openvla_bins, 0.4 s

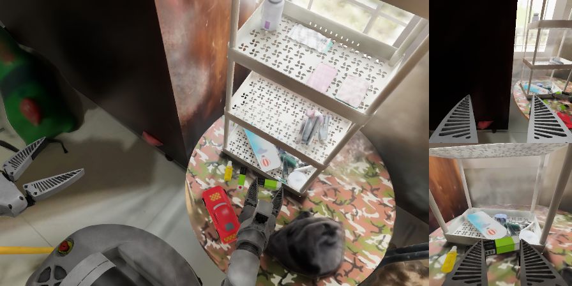R 166 136 968, 33 -56 76, 92 36 -14, 71. L -358 33 725, 57 -52 64, 79 55 -27, 119. Camera 1019, 0 -43 -90

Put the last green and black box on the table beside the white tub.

128 139 150 127 128 128 145 128 128 128 128 128 128 252
